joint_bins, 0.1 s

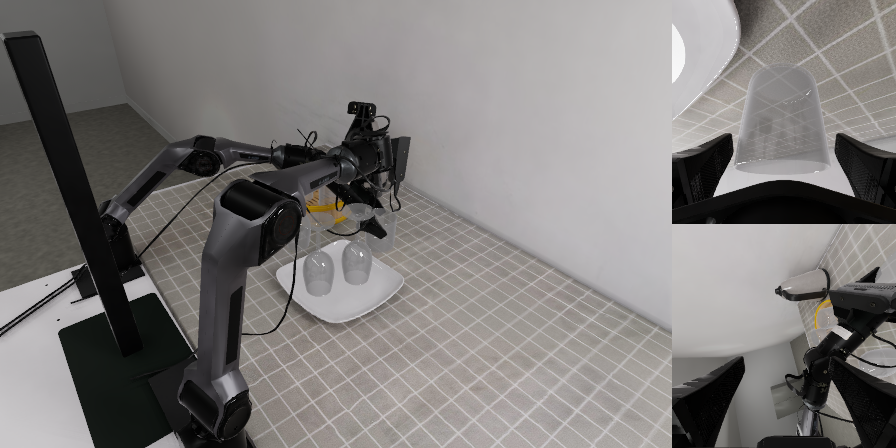R joints 13 105 -96 74 47 15, 464 -29 324, 48 83 -28, -25 -17 -95, 99. L joints -29 141 -124 -15 34 22, 559 -27 80, 53 -45 -72, 65 76 1, 98. Camera -98 -715 684, 50 67 -54, 80 -60 1

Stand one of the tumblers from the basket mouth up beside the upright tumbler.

128 128 128 128 128 128 254 128 131 113 131 140 124 252
